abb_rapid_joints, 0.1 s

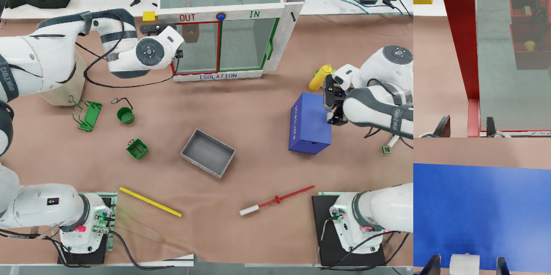R joints 12 -26 4 -161 3 136 -67, 339 -429 179, -1 0 -100, 99 -16 -1, 55. L joints 5 11 -39 -123 60 149 -84, 574 196 238, 60 4 -80, 6 -100 0, 35. Camera -50 34 1037, 33 1 -94, -1 -100 -1
T_ROB_R: MoveAbsJ [11.8,-26.5,4.1,-161.3,2.9,135.6,-67.0], vmax, fine, tool0;
T_ROB_R: g_MoveTo 55.2;
T_ROB_L: MoveAbsJ [5.4,10.8,-39.2,-123.4,60.4,149.3,-84.1], vmax, fine, tool0;
T_ROB_L: g_MoveTo 35.2;

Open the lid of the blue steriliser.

T_ROB_R: MoveAbsJ [11.8,-26.6,4.8,-162.0,3.2,136.5,-65.6], vmax, fine, tool0;
T_ROB_R: g_MoveTo 15.2;
T_ROB_L: MoveAbsJ [4.9,12.2,-39.1,-122.4,61.8,148.6,-85.1], vmax, fine, tool0;
T_ROB_L: g_MoveTo 35.7;
